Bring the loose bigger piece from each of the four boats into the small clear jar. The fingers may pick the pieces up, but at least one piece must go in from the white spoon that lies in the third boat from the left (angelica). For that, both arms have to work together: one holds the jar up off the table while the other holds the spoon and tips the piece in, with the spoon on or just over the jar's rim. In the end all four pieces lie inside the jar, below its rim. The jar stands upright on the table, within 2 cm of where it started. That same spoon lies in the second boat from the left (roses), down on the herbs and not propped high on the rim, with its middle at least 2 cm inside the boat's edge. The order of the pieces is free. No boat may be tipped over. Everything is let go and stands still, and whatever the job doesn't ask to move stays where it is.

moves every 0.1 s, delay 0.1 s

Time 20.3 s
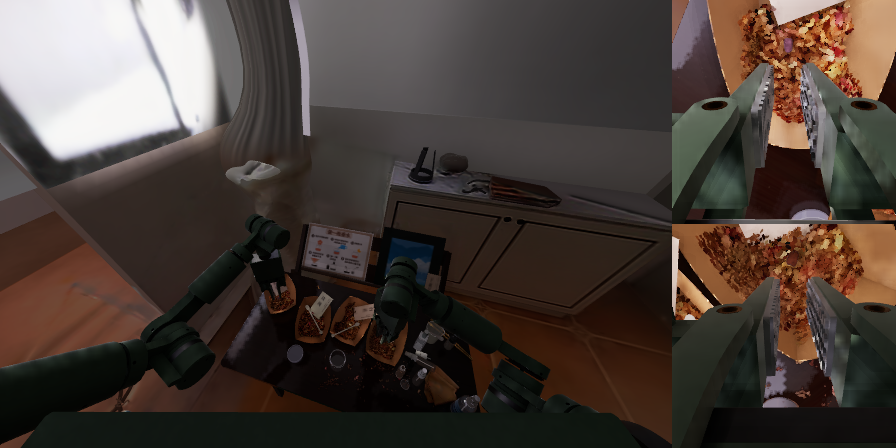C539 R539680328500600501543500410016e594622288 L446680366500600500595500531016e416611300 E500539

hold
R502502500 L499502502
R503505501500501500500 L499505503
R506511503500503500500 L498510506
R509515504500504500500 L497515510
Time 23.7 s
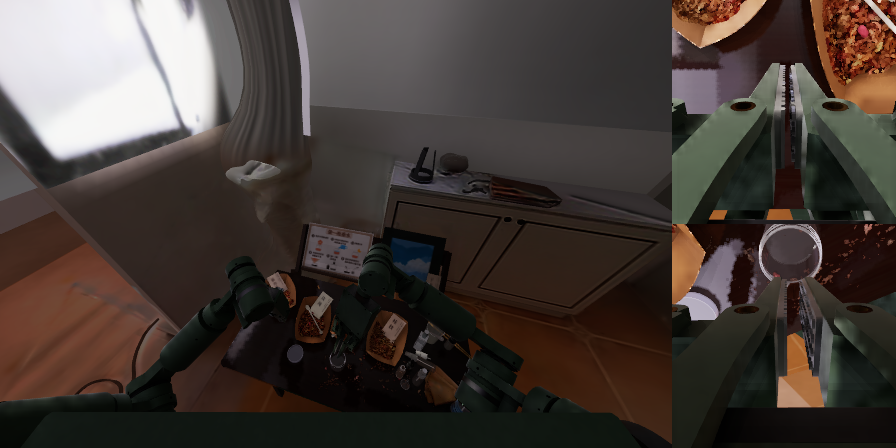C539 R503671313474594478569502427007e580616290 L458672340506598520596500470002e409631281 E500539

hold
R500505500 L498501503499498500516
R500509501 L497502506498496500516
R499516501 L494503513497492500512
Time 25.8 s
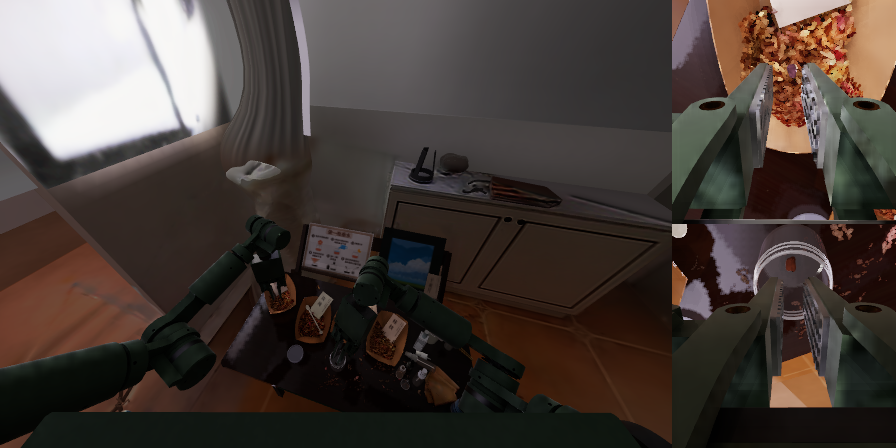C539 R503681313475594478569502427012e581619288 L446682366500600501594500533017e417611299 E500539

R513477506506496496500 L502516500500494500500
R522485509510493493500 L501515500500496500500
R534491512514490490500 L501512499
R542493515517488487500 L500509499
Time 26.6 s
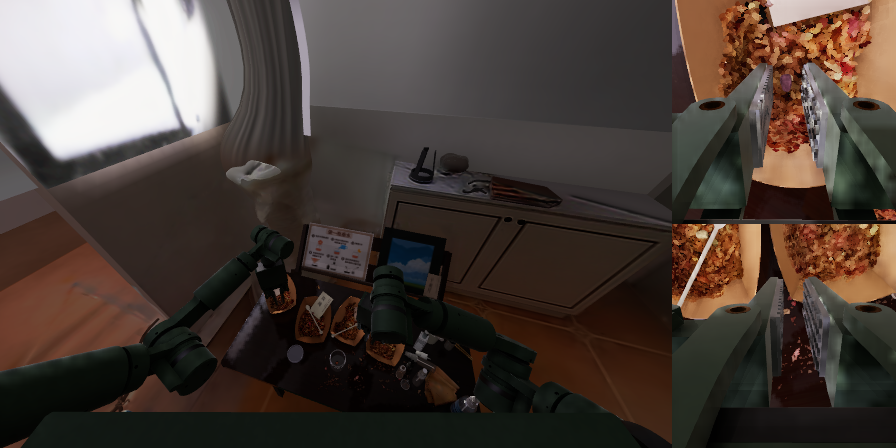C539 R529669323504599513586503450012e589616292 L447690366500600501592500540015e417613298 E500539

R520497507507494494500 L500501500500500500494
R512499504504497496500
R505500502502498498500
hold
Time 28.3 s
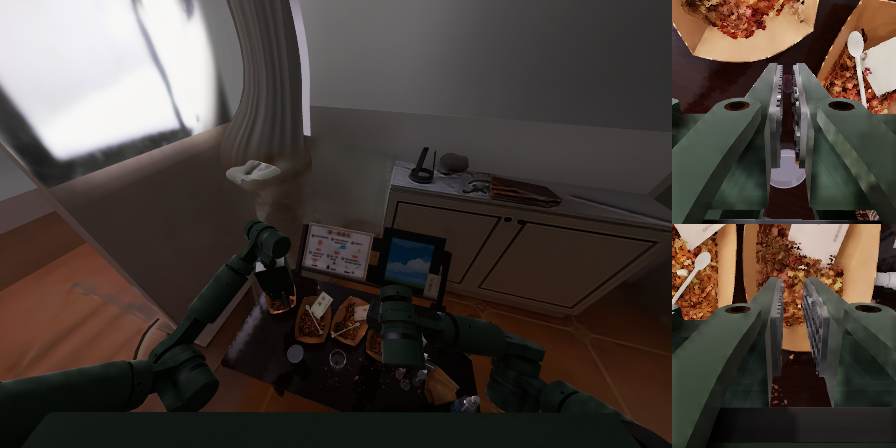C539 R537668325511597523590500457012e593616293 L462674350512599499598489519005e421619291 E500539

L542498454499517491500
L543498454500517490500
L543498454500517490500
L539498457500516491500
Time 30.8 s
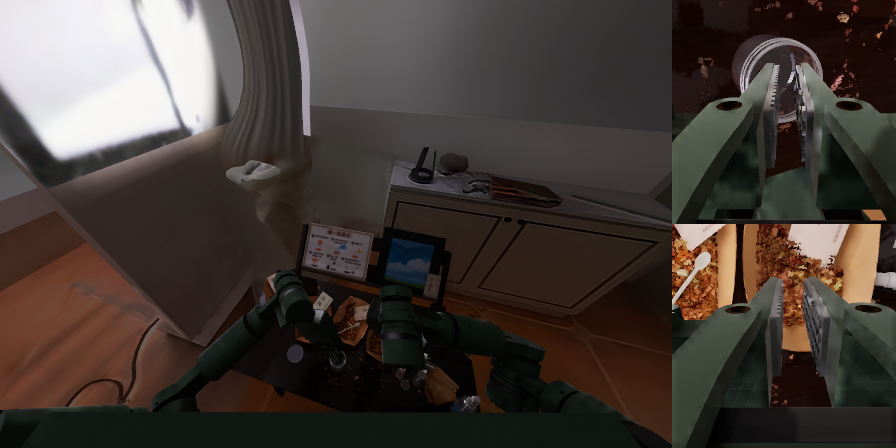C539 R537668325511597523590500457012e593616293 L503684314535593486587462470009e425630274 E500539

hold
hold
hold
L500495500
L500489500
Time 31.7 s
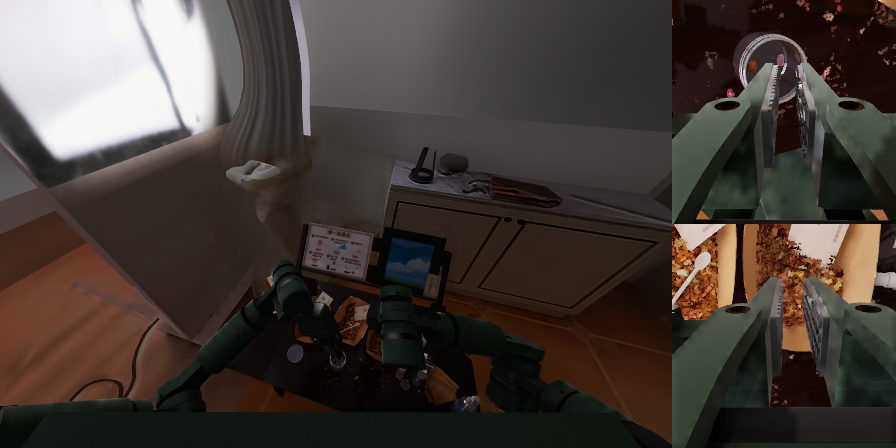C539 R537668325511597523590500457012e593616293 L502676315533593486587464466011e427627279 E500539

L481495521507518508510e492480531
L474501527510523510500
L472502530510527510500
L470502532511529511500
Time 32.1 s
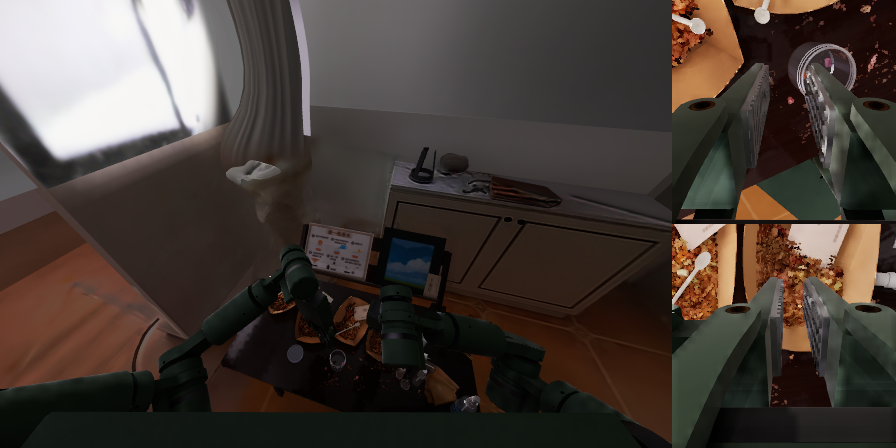C539 R537668325511597523590500457012e593616293 L493674323518598489575479437022e424619290 E500539

L470504533510525510500
L470507531508521509500
L474510527505513506500e495498503
L478512524503506503500e496503498
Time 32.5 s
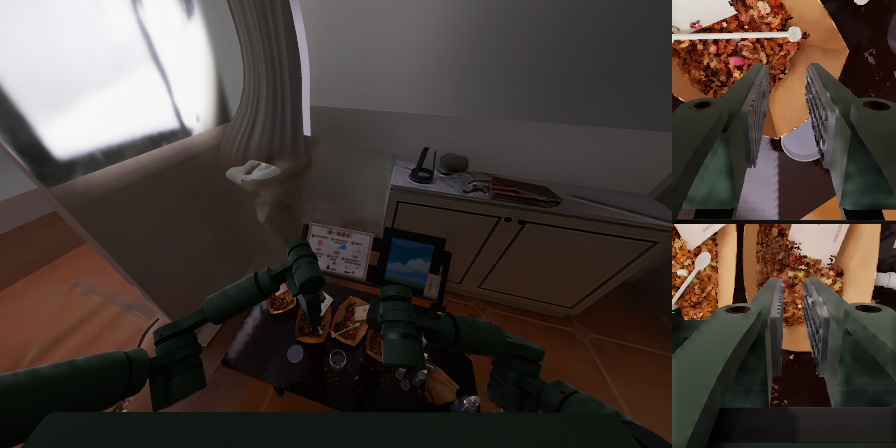C539 R537668325511597523590500457012e593616293 L481677337502600499549498413022e420612298 E500539

L486510514
L490506510
L495503505
L498500501
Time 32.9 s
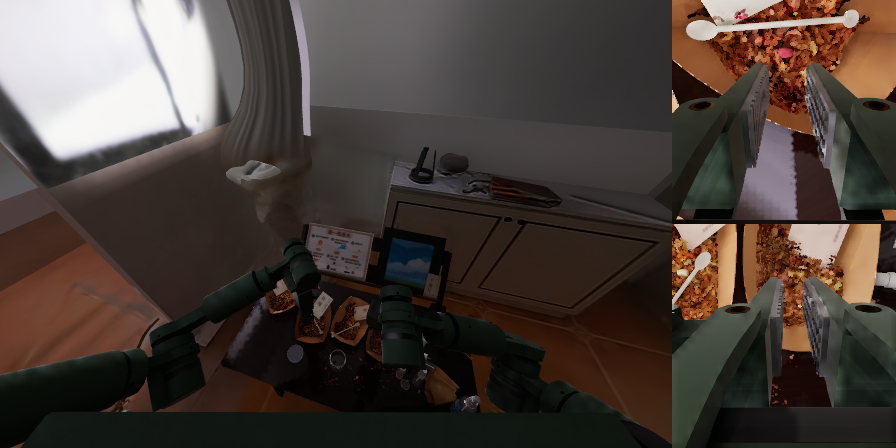C539 R537668325511597523590500457012e593616293 L475681343500600500546500411022e419613298 E500539

hold
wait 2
L502504501
L504507502500502500500
L507513503500504500500
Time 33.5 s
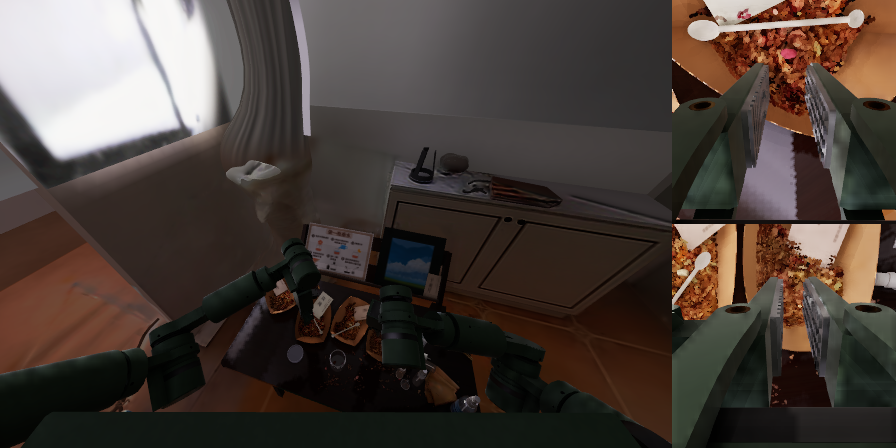C539 R537668325511597523590500457012e593616293 L475682343500600500546500411022e419613298 E500539

L508518504500504500500
L504516502e510504493
L501512501e508506492
L502509498
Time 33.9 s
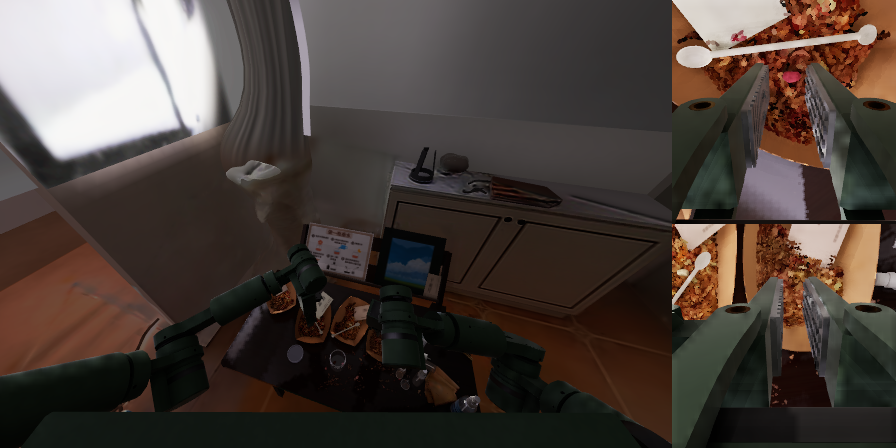C539 R537668325511597523590500457012e593616293 L478688345500600501542500409022e421613297 E500539

L500506499
L500503500500500500487
L500501500500500500487
L500500500500500500491
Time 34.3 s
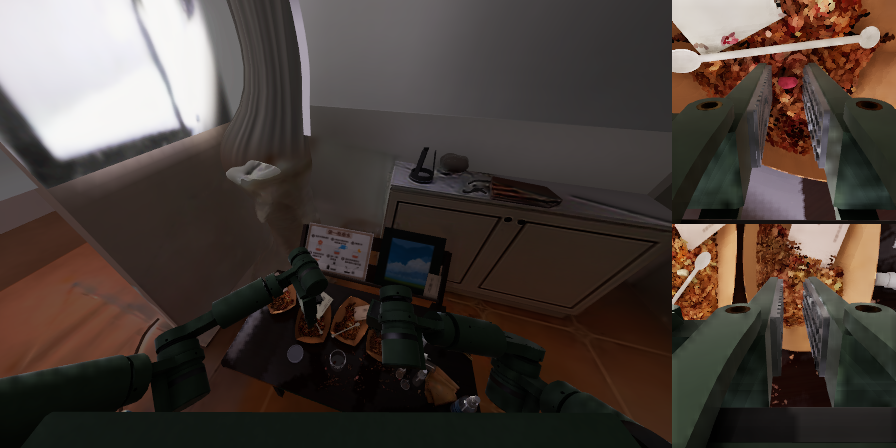C539 R537668325511597523590500457012e593616293 L478690344500600500542500409014e422614296 E500539

Le504502497
Le504502497
hold
hold
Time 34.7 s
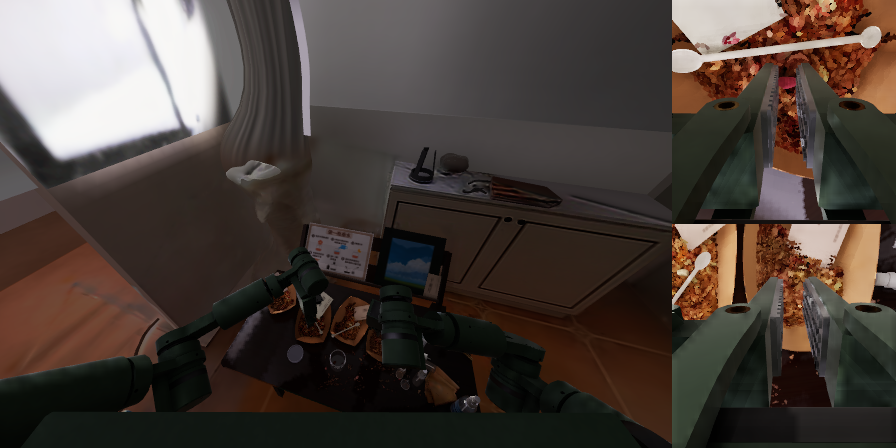C539 R537668325511597523590500457012e593616293 L478690344500600500542500409010e423615295 E500539

hold
hold
hold
hold
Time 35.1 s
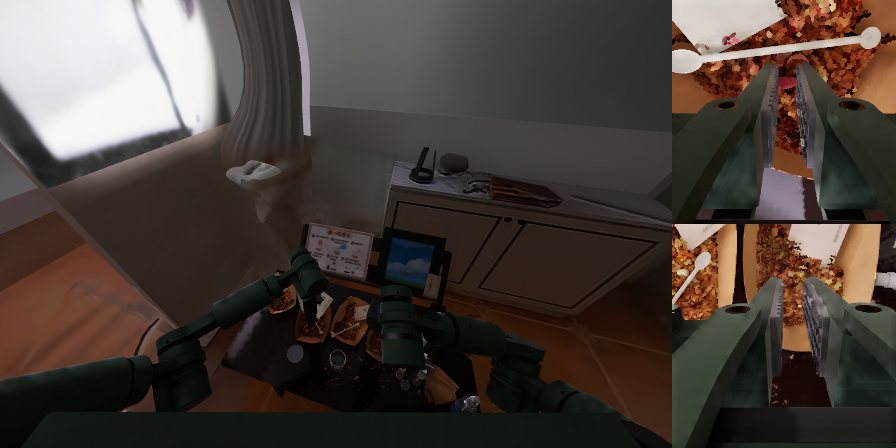C539 R537668325511597523590500457012e593616293 L478690345500600500542500409010e423615295 E500539

hold
L500495500
L500490500
L501479500
L501471499499500499500
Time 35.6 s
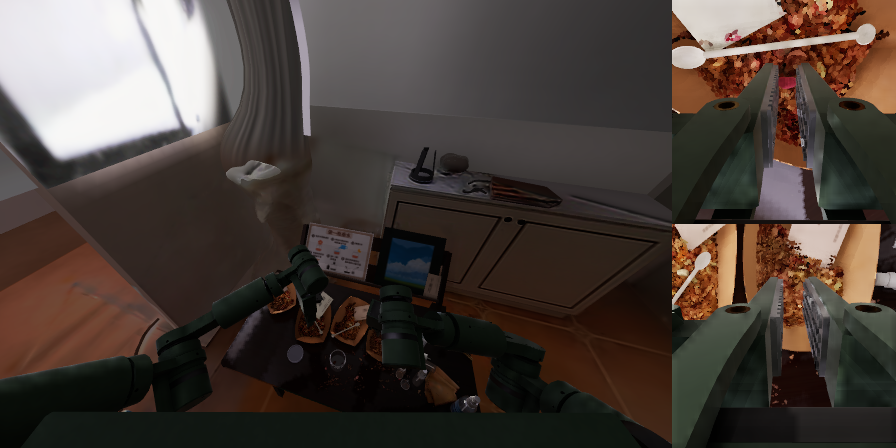C539 R537668325511597523590500457012e593616293 L478687344500600500542500409010e423614295 E500539

L506471491499500496500
L511473484498499494500
L516485472496499491500
L521493464495499488500
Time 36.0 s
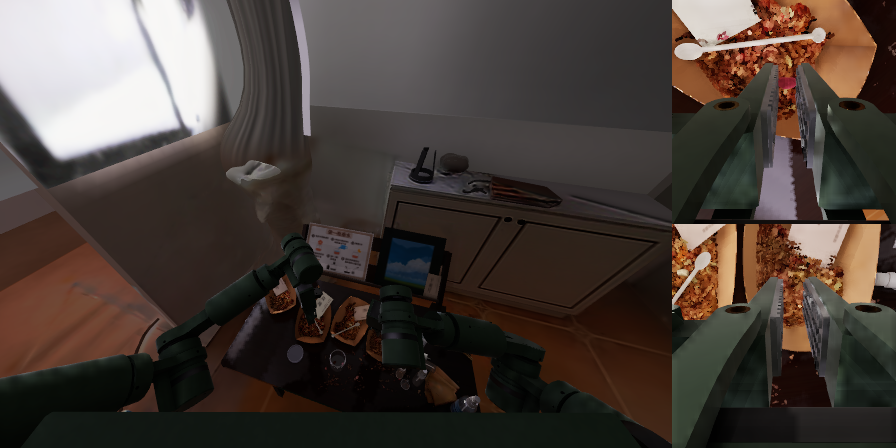C539 R537668325511597523590500457012e593616293 L481676339507600497542495410010e423615294 E500539

L523497458494498486500
L525498455493497486500
L520499461494498488500
L516499469496499490500
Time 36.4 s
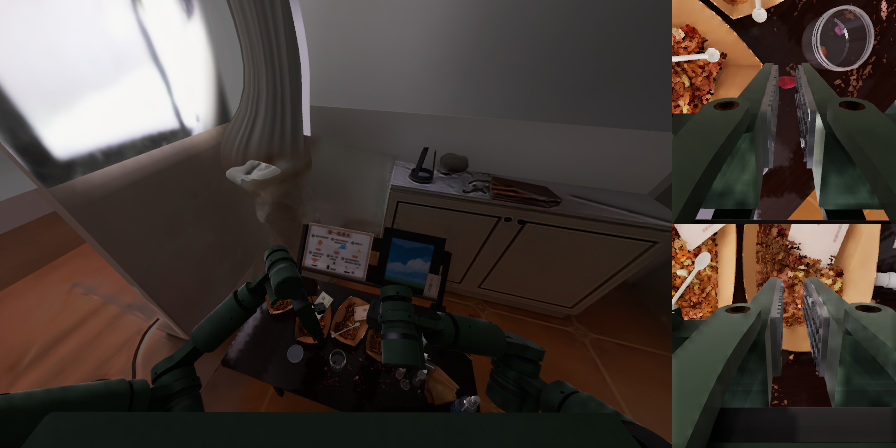C539 R537668325511597523590500457012e593616293 L492674320529595488542477412010e421625284 E500539

L510500479497499494500
L506500487498499496500
L503500495
hold
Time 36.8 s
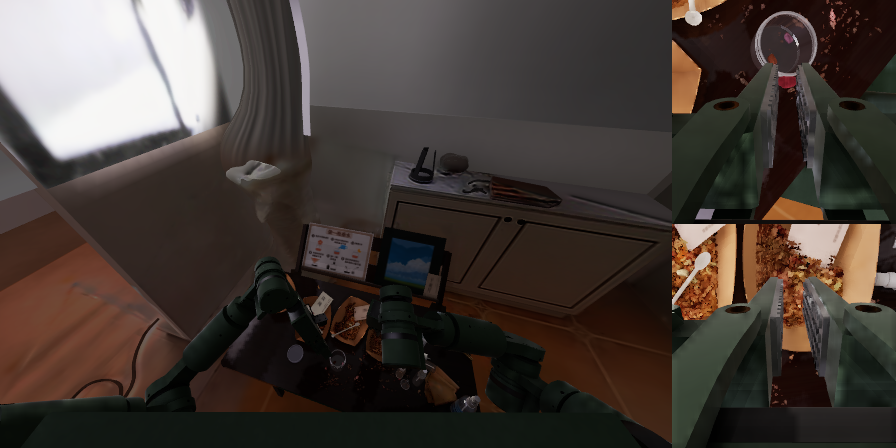C539 R537668325511597523590500457012e593616293 L495674314535593486541471413010e420629278 E500539

hold
hold
L504502500
L508504500
L515509501
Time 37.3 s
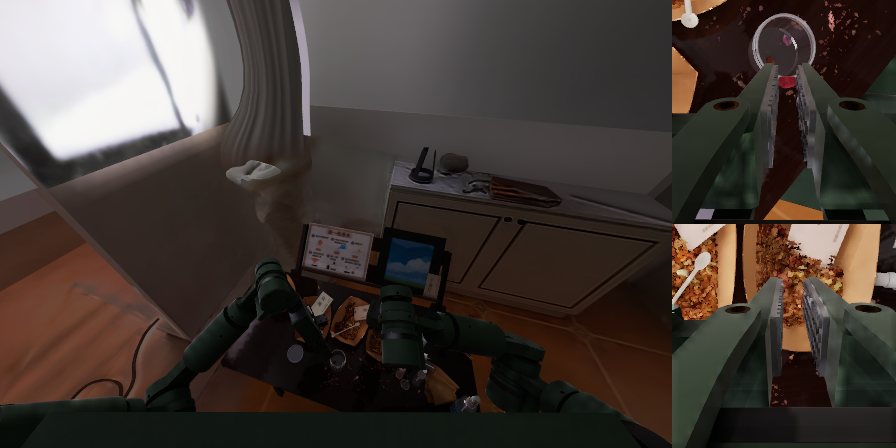C539 R537668325511597523590500457012e593616293 L496674314535592486541471414010e421629278 E500539

L521513501
L515514500
L508514500
L503512500
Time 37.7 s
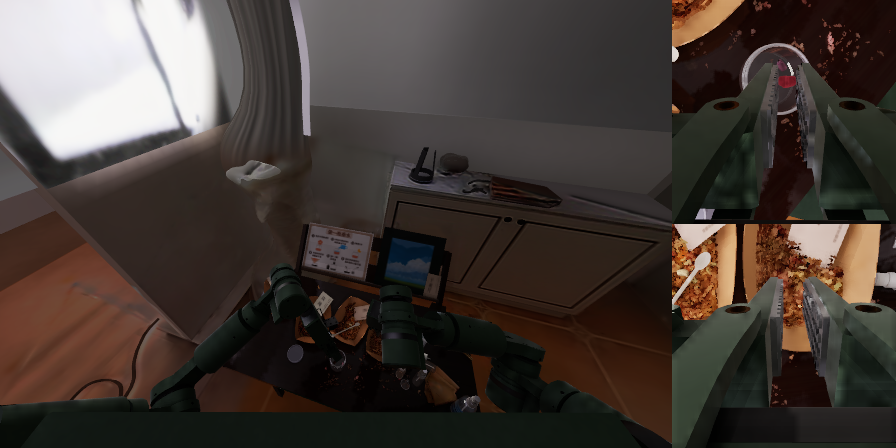C539 R537668325511597523590500457012e593616293 L503680314536592486541471414010e423629278 E500539

L501510500
L500506500500500501507
L499502500500500501507
L500500500500500500505
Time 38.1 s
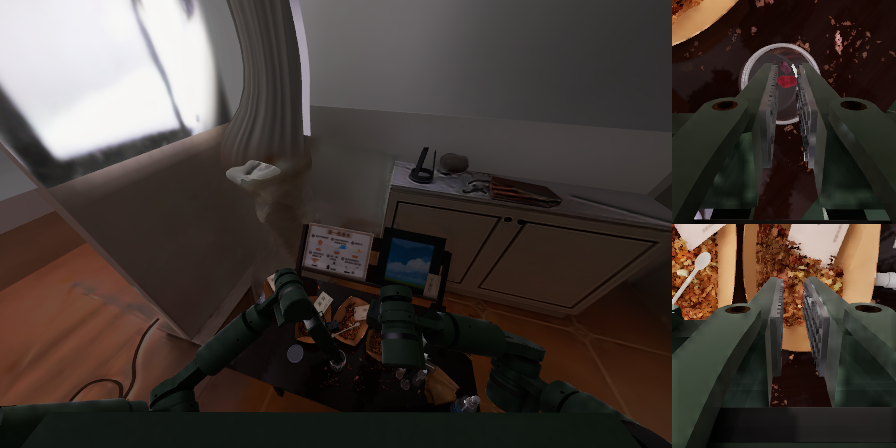C539 R537668325511597523590500457012e593616293 L503683314535593486541471414013e423629277 E500539

hold
hold
hold
L500495500
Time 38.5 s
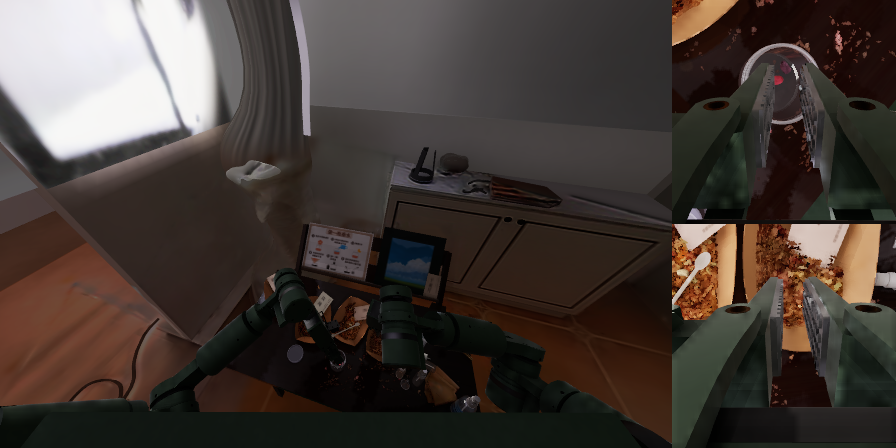C539 R537668325511597523590500457012e593616293 L503683314535593486541471414015e423629277 E500539

L500490500
L501481503
L501474504502500499500
L504481512506498499500
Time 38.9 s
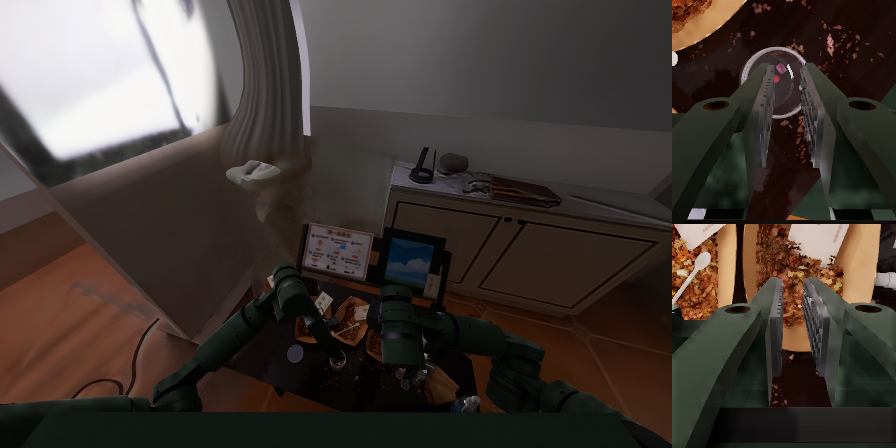C539 R537668325511597523590500457012e593616293 L503677314535593486541472413015e424628279 E500539

L505492520509497499500
L506502529513496498500
L507509536516495498500
L505511532515495498500
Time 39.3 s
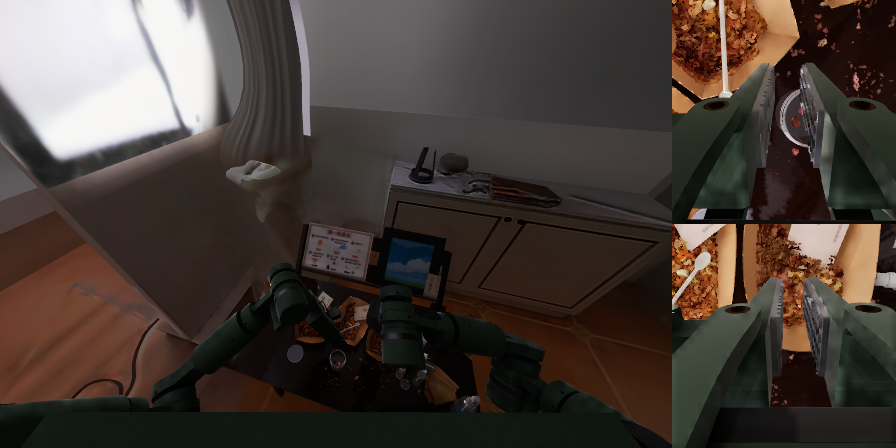C539 R537668325511597523590500457012e593616293 L507675327538592507546488412015e423629278 E500539

L505509527513496498500
L503507518509497499500e503508485
L501505510505498500500e508506484
L502502503
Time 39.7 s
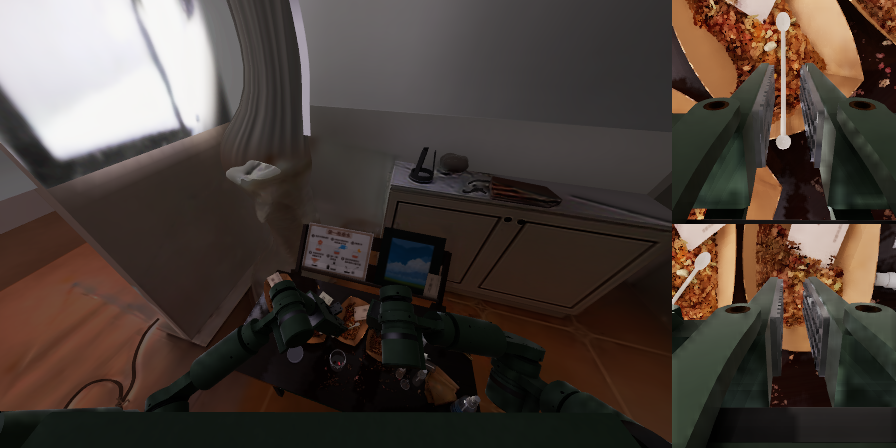C539 R537668325511597523590500457012e593616293 L508678336539589522550499413015e421632274 E500539

hold
hold
hold
L500503501
L501506501
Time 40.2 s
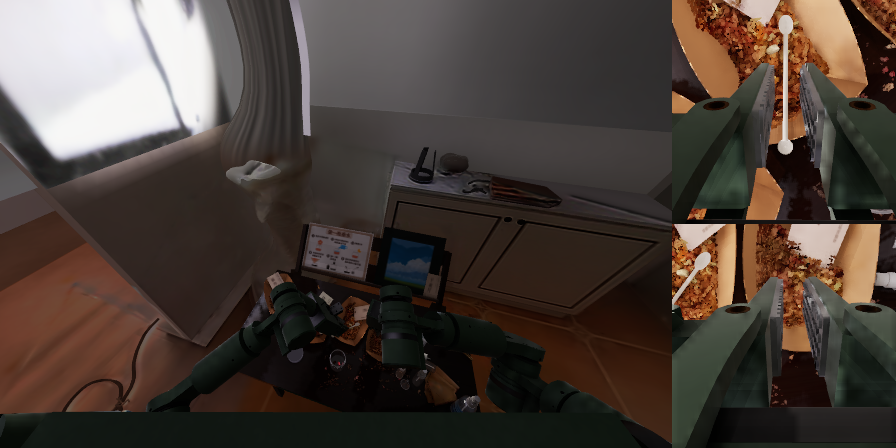C539 R537668325511597523590500457012e593616293 L508678336539589523550500414015e422632272 E500539

L502512502499500501500
L503516503e510499494
L504513503500501501500e511500493
L504511500
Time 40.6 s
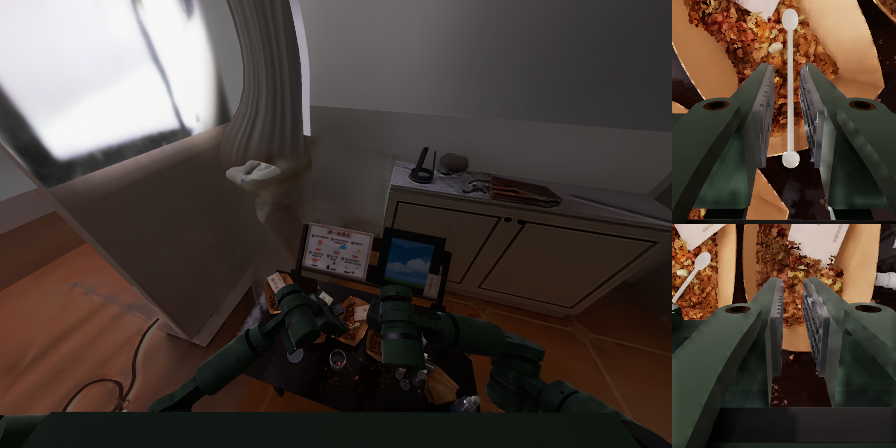C539 R537668325511597523590500457012e593616293 L509683337538590522550500413015e424632271 E500539

L503508501
L502507501
L501503501
hold
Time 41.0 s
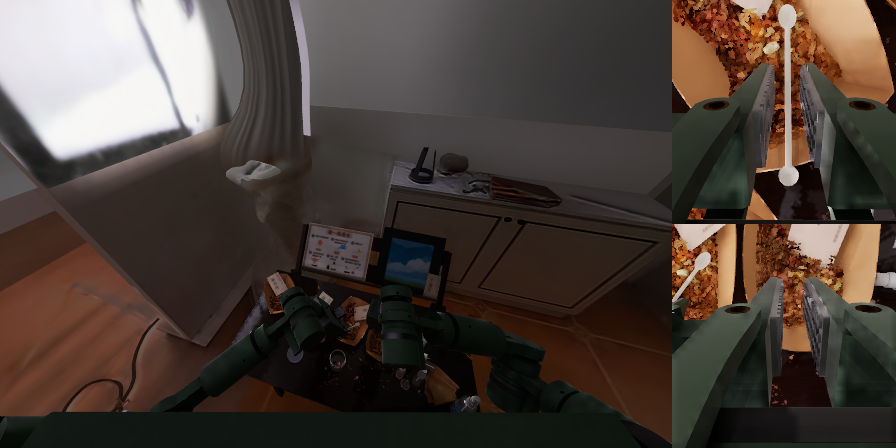C539 R537668325511597523590500457012e593616293 L510687338538590522550500413015e425632271 E500539

L500499500500500500485
L500499500500500500485
L500498500500500500493e506499497
L500497500e506499497
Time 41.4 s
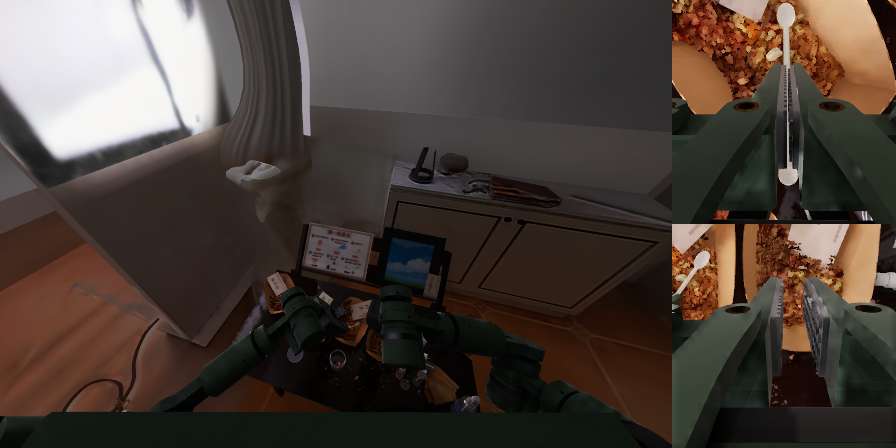C539 R537668325511597523590500457012e593616293 L510687338538590522550500413001e425632270 E500539

hold
hold
hold
hold
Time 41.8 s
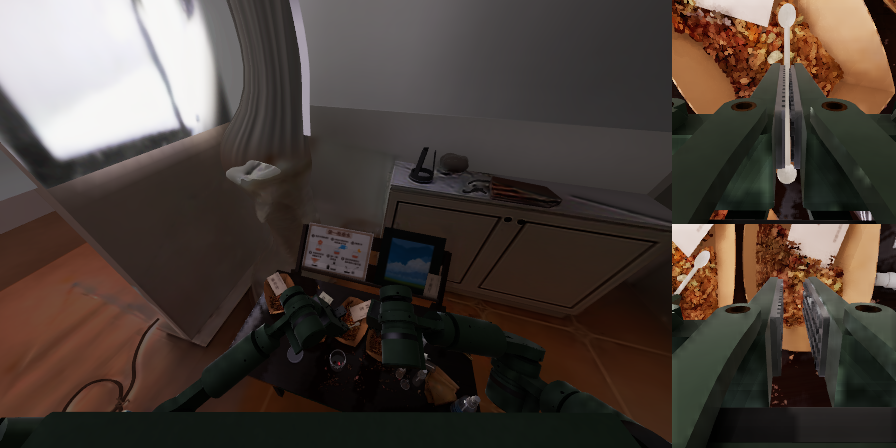C539 R537668325511597523590500457012e593616293 L510686338538590522550500413002e426632270 E500539

hold
L500495500
L500491500
L499481501
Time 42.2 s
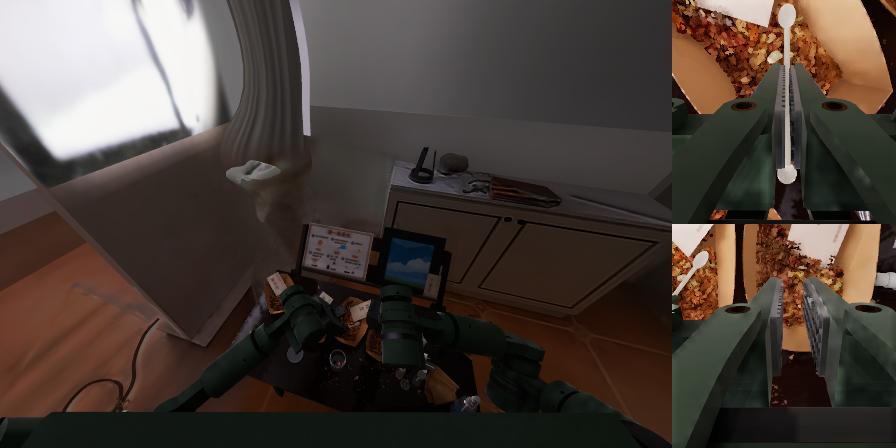C539 R537668325511597523590500457012e593616293 L510685338538590522550500413002e426632270 E500539

L498473501500501499499
R496501502499501501510 L492477503501507497499
R492503504498501501510 L484483505501511495499
R483509510496501502508 L473491507501516493499
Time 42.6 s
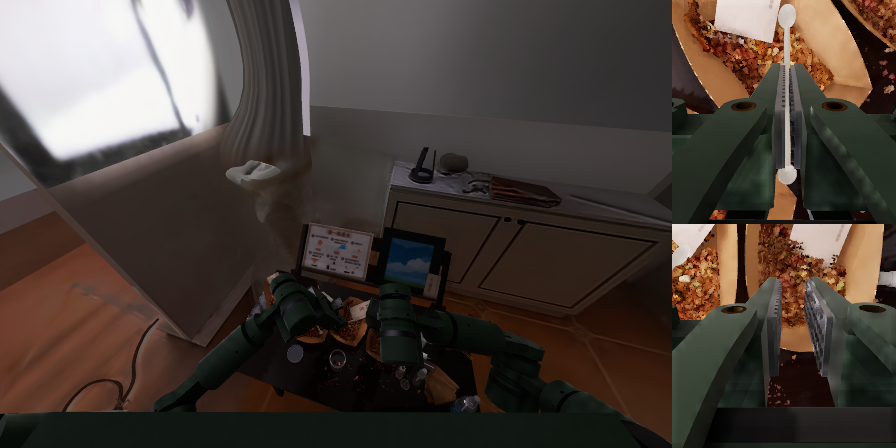C539 R536669326511597522590500456016e592616293 L508676338542589519543499410002e424631273 E500539

R475513514494502504500 L467495509502521490499
R467516519491504505500 L463496511503522489499
R461519522489504505500 L462497511503522490499
R465516520491504505500 L468497509502518492499
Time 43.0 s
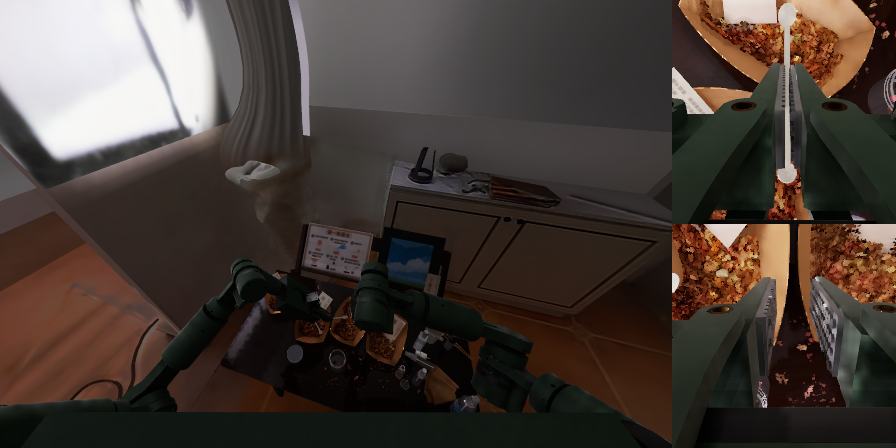C539 R524676333505599511588501453020e585612295 L494673341559581505512498401002e407632278 E500539

R471513516493503504500 L474497508501514493499
R480509510495502502500 L483498505501509496499
R488504506497501501500 L489499504501505498499
R495502503 L496500501500503499499
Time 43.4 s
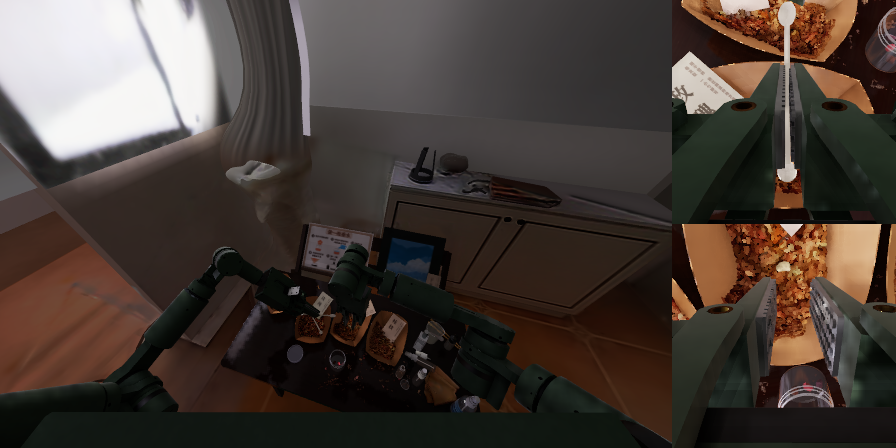C539 R513681339501600501586500449020e575605297 L485672344566575495493500400002e398629283 E500539

Re496502496
Re497503496
hold
hold
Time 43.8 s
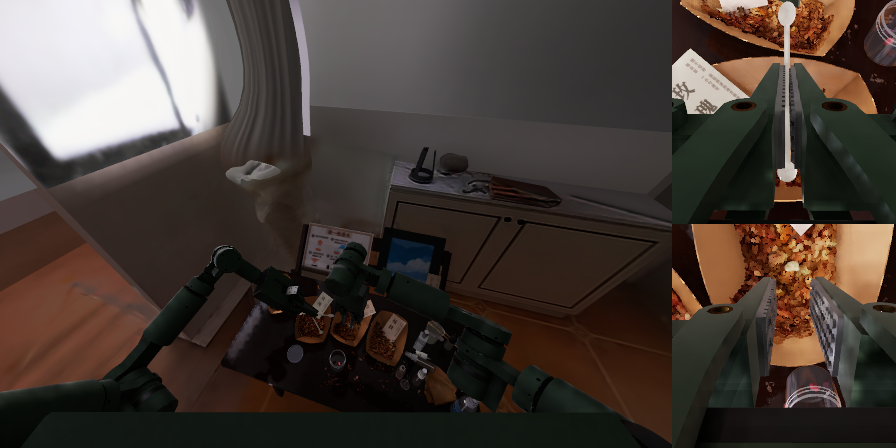C539 R512681339500600501586500449020e573605296 L484672344566575494491500400002e397629284 E500539

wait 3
R500502501
R501504502500498500500
R503509505500494500500
R505513508500493500500
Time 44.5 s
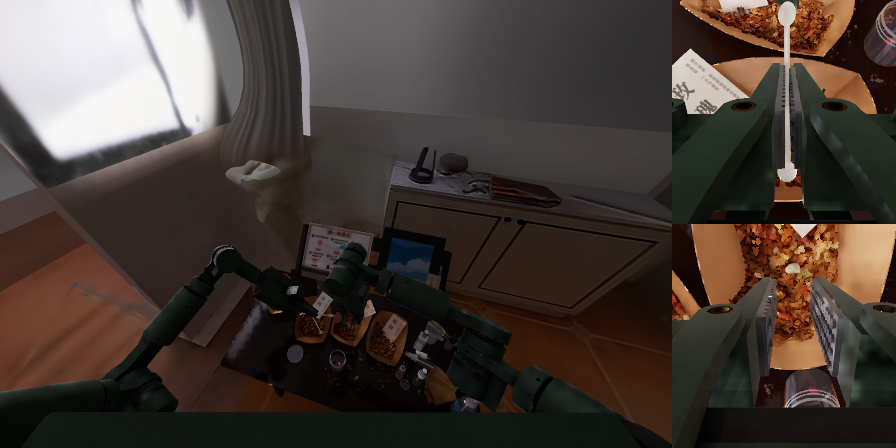C539 R512682340500600501588500452020e573605296 L484672344566575494491500400002e397629284 E500539

R505514506500495500500
R503514503500496500500
R501511501
R501508500
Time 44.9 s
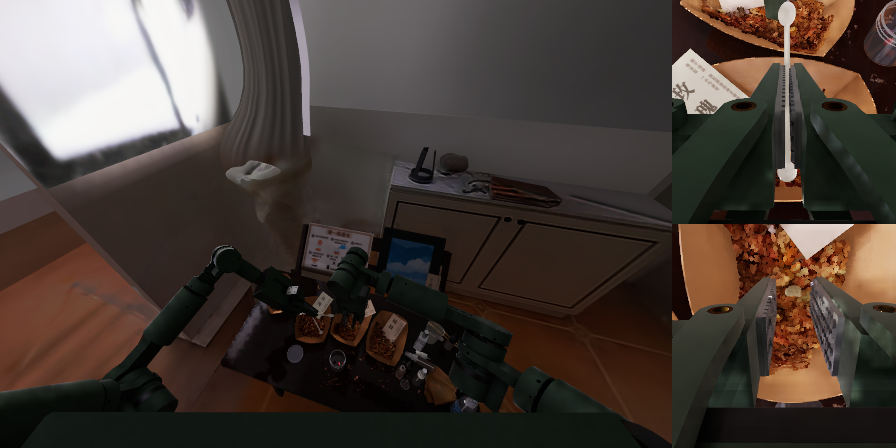C539 R514688342500600501591500459020e573605296 L484672344566575494491500400002e397629284 E500539

R500506500
R500504500
R500502500500500500488
R500501500500500500488e496503496
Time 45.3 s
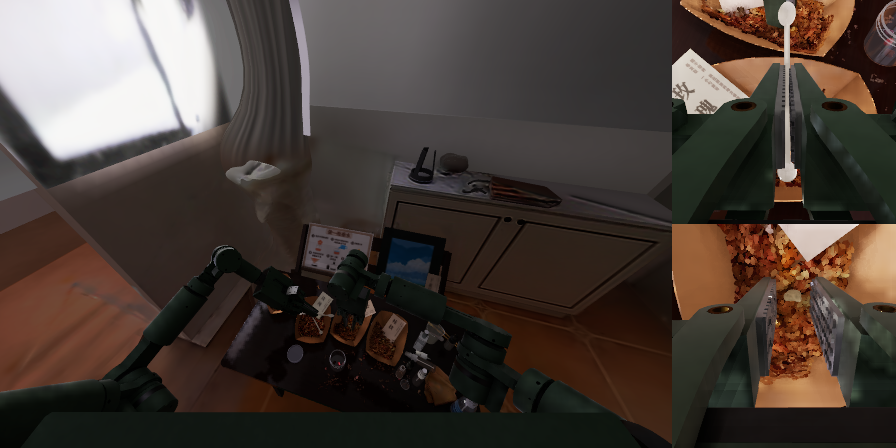C539 R514690342500600501591500459019e573606295 L484672344566575494491500400002e397629284 E500539

R500501500500500500491e496503496
hold
hold
hold
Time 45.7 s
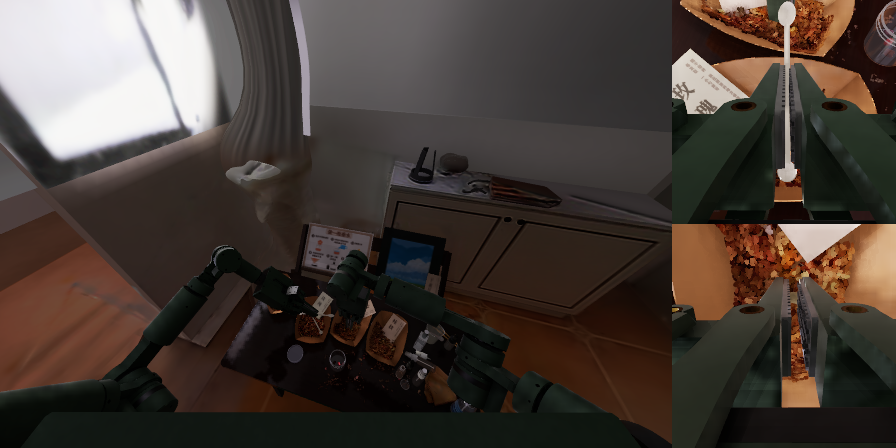C539 R514691343500600501591500459005e572607295 L484672344566575494491500400002e397629284 E500539

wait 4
R500500500500500500515
R500500500500500500515
R500500500500500500511
hold
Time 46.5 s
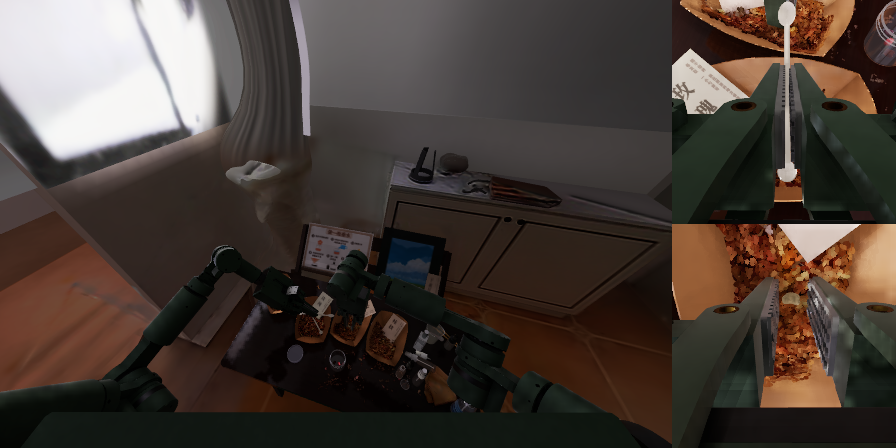C539 R514691343500600501591500459018e572607295 L484672344566575494491500400002e397629284 E500539

hold
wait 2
R500494500
R500489500
R500488500
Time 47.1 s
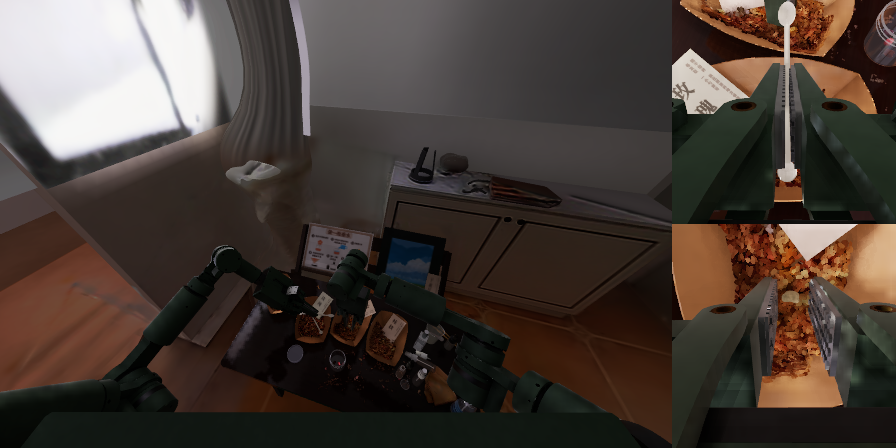C539 R514689342500600501591500459019e572606295 L484672344566575494491500400002e397629284 E500539

R500489500
R500493501
R500498501
hold
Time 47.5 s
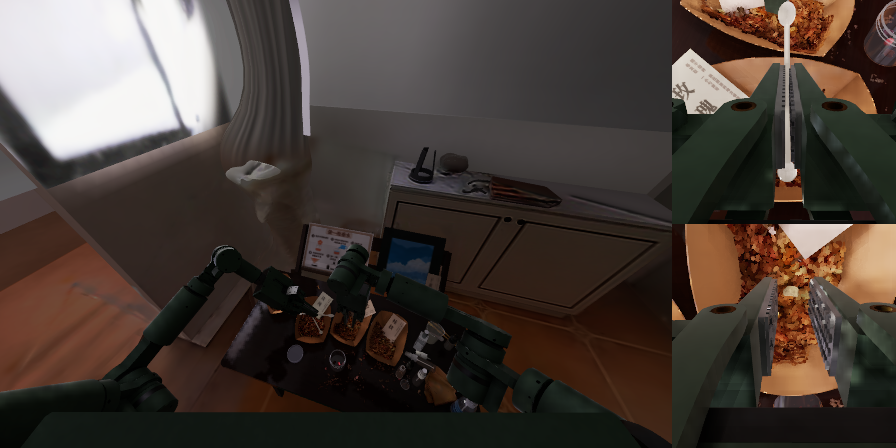C539 R514686342500600501591500459019e572606296 L484672344566575494491500400002e397629284 E500539

hold
R500500500500504500500
R500500500500507500500
R500500500500515500500
R499500500500522500500
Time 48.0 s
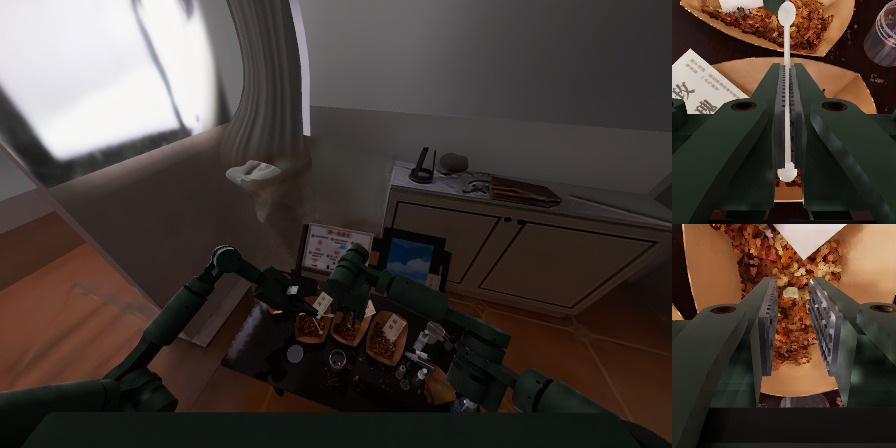C539 R514686343500600501587501450019e572606295 L484672344566575494491500400002e397629284 E500539

R499500499500530500500
R500501499500537500500
R499501499500543500500
R499500499500548500500
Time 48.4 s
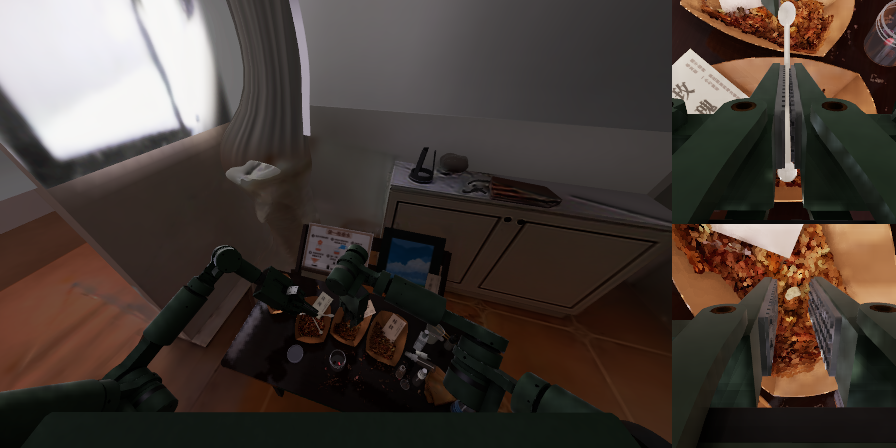C539 R514686343500600501551501414019e570607294 L484672344566575494491500400002e397629284 E500539

R499500499500546501500
R499501500500543501500
R499501500499535500500
R499500499499528500500
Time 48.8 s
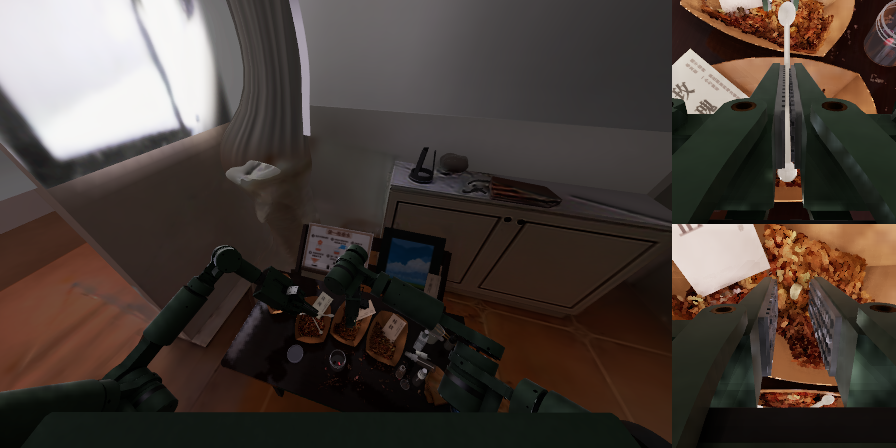C539 R514686343500600501486501401019e568608291 L484672344566575494491500400002e397629284 E500539

R499502500500519500500
R500505499500512500500
R500508499500506500500
R500510500e504500502
